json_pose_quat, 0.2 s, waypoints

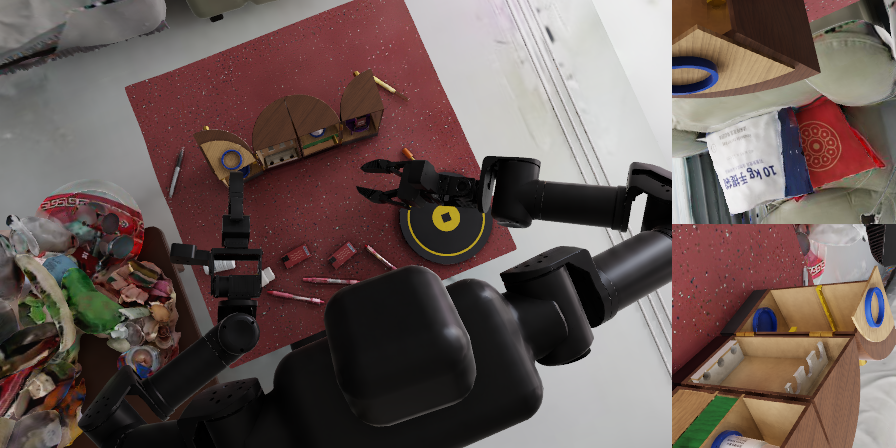R 348 -112 200, 52 71 -47, 81 -59 0, 39. L 444 145 248, 92 -31 -25, 15 -30 94, 26. Camera 138 42 1349, 12 -5 -99, -38 -92 0
{"right": {"position": [0.348, -0.112, 0.200], "rotation": [0.234, -0.764, -0.387, -0.459], "gripper": 0.039}, "left": {"position": [0.444, 0.145, 0.248], "rotation": [0.450, 0.693, 0.381, 0.415], "gripper": 0.026}}

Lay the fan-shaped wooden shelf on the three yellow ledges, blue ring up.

{"right": {"rotation": [0.233, -0.765, -0.388, -0.459]}, "left": {"position": [0.439, 0.147, 0.229], "rotation": [0.488, 0.637, 0.415, 0.428], "gripper": 0.025}}
